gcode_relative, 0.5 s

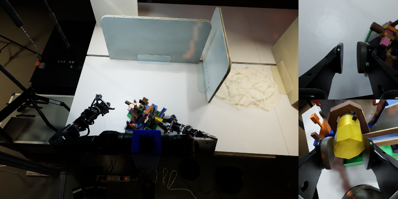R 264 -86 118, 40 88 -26, 80 -47 -36, 43. L 319 271 238, 67 -19 -72, -9 -98 17, 21. Camera -200 -13 1278, 48 1 -88, 4 -100 1

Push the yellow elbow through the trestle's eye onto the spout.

T1 G91 G1 X3.0 Y10.3 Z-0.8 A0.0 B0.0 C0.0 S28.4
T2 G91 G1 X0.0 Y0.0 Z0.0 A0.0 B0.0 C0.0 S21.5
